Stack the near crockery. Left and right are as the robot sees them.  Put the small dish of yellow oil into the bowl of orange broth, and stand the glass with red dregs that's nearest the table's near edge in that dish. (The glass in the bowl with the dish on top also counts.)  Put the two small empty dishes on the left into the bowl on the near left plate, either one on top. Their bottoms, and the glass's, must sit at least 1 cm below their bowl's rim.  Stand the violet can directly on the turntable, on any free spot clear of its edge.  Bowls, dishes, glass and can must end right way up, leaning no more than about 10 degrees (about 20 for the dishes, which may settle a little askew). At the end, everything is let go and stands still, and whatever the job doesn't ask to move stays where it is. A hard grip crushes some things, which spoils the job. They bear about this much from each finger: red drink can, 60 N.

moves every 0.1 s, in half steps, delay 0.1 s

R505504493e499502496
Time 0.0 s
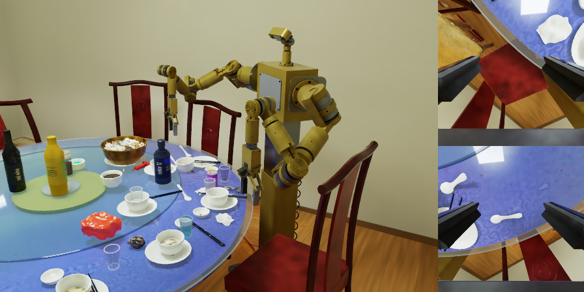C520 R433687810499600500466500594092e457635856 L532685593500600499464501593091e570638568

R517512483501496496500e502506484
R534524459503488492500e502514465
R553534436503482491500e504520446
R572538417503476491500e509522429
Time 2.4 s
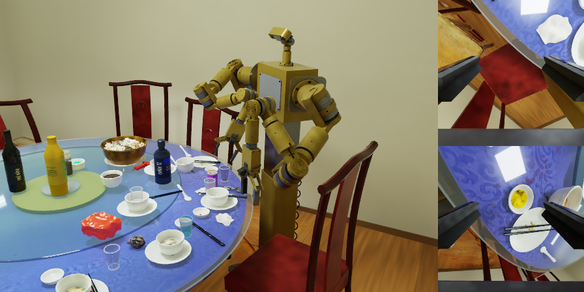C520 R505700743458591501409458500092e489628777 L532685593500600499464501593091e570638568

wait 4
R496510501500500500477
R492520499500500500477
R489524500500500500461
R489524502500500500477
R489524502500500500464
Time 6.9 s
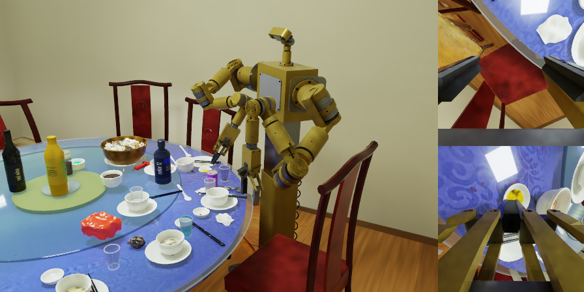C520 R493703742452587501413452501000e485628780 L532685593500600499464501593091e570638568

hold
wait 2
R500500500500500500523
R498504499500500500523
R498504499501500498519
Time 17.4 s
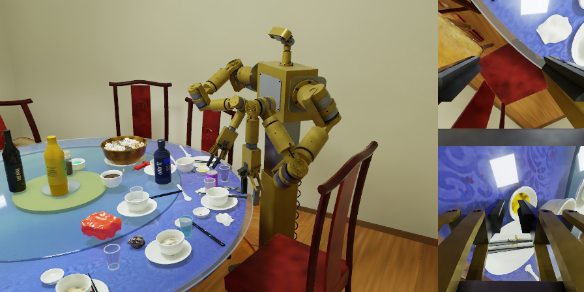C520 R490709743452587492414451485022e479631786 L532685593500600499464501593091e570638568

R496508501
R496508501
R496508501e501514509
R496506501e501514509
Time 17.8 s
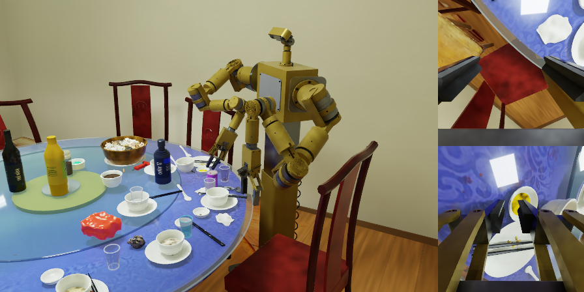C520 R489711743452587492414451485022e479632787 L532685593500600499464501593091e570638568

R497506501501500498492
R496504501500500500492
R496504501500500500494
R496504499
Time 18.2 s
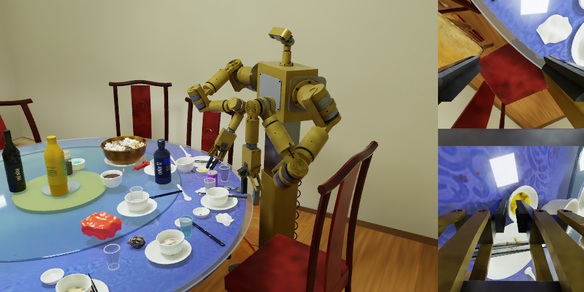C520 R488712743452587492414451485014e479634788 L532685593500600499464501593091e570638568

R496504501
R496504501
R496502499
R498502499
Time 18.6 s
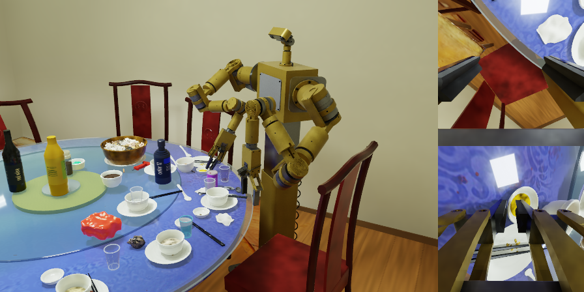C520 R488713743452587492414452485014e478634789 L532685593500600499464501593091e570638568

R497502501
R496504501
R496504501
R497504501e504512506
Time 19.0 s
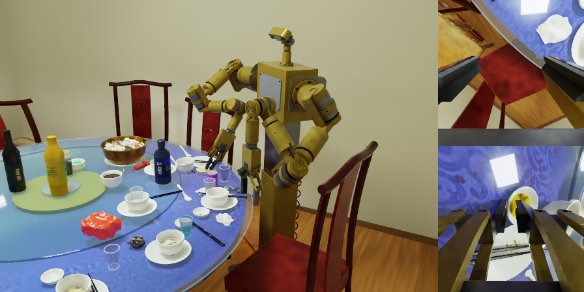C520 R487713742452587492414452485014e478634789 L532685593500600499464501593091e570638568

R498506499e504514506
R500506500
hold
hold
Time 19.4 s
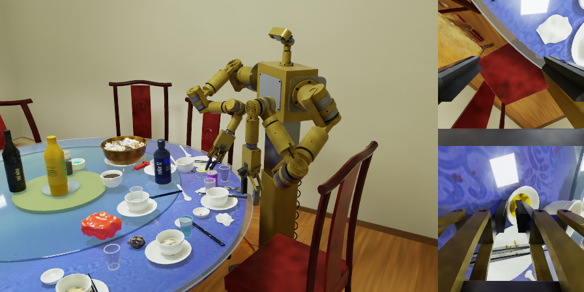C520 R487714743452587492414451485014e478636790 L532685593500600499464501593091e570638568

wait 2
R501502503500500500495
R501502504500500500495
R501502504
R499502504
R501502503
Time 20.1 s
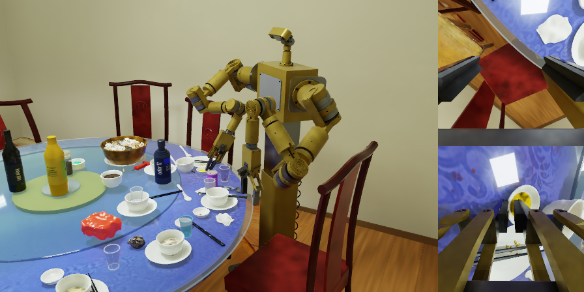C520 R486714743452587492414451485008e478636790 L532685593500600499464501593091e570638568

R502502501
R502502501500500500495
R502500501500500500495
R500500500500500500495
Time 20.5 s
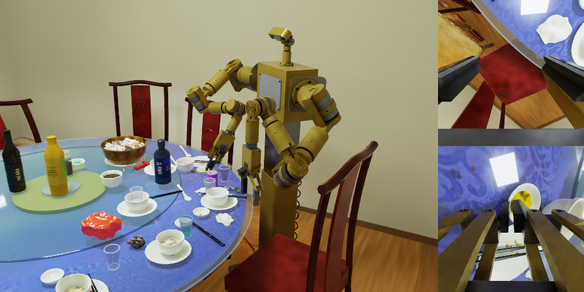C520 R486715744452587492414451485006e478636791 L532685593500600499464501593091e570638568

R500500500500500500495
hold
R501500498500500500507
hold
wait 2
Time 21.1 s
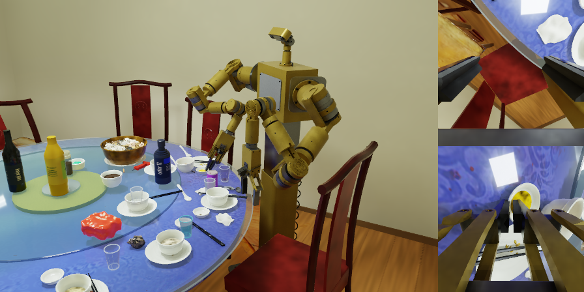C520 R486715743452587492414451485005e478636791 L532685593500600499464501593091e570638568

R502494501
R503490499
R503488497
R503486497
R503488497
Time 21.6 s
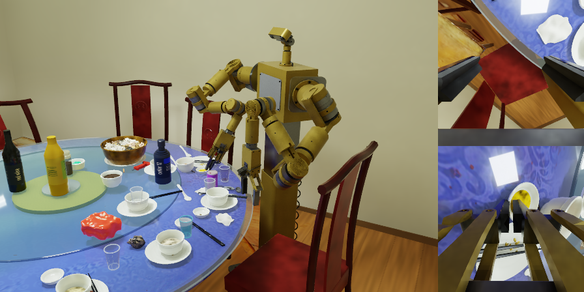C520 R486714744452587493414451485004e478636790 L532685593500600499464501593091e570638568

R503492497
hold
hold
hold
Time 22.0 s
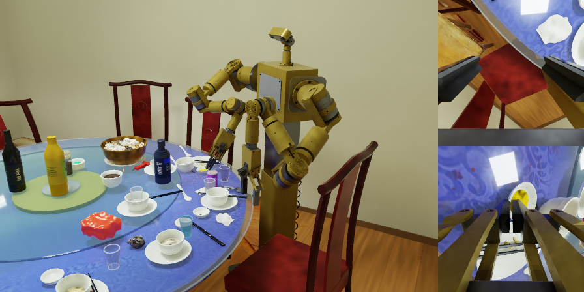C520 R487712744452587493414451485003e478635790 L532685593500600499464501593091e570638568

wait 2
R500500500498500499507
R504486499
R507474498
R508462494
R508454494
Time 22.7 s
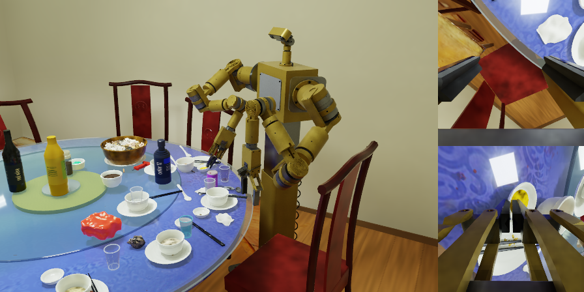C520 R488709744452587492414451485003e478633789 L532685593500600499464501593091e570638568

R492450497
R478448501
R469446504
R466446505
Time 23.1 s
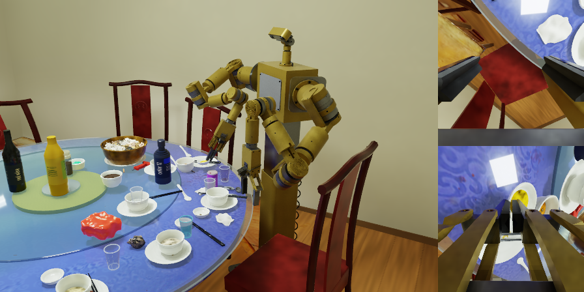C520 R487698743453588492414452485003e477628787 L532685593500600499464501593091e570638568

R469454504e469450508
R473462503e471450509
R480476501
R492492499
